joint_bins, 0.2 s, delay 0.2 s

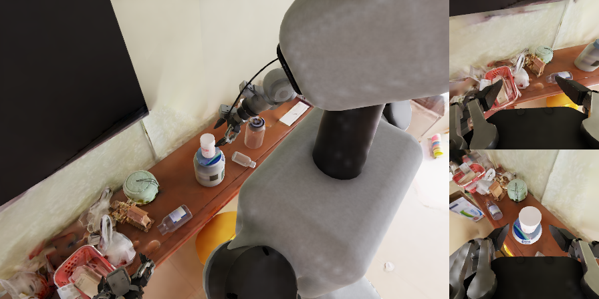R joints -108 -20 46 130 86 -14 7, 393 -141 266, 44 46 -77, 72 -70 -1, 84. L joints 119 -73 -71 -134 -24 27 34, 293 343 249, 78 -19 -59, -24 -97 0, 100. Camera -14 269 995, 39 -44 -81, -75 -66 0

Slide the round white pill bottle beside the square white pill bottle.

102 111 140 119 132 146 134 217 128 128 128 128 128 128 128 255
